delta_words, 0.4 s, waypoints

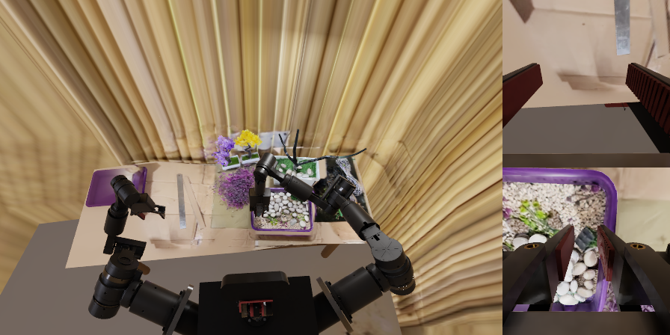R 15 1296 516, -1 100 -7, -100 -1 0, 26. L -480 1212 470, 3 100 1, 100 -3 4, 86. Camera 1385, -2 85 52, 100 2 0

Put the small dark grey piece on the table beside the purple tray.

R left 104 down 23 near 16 tipaway 4 cw 7 tipright 1 close 26 L right 0 tipaway 0
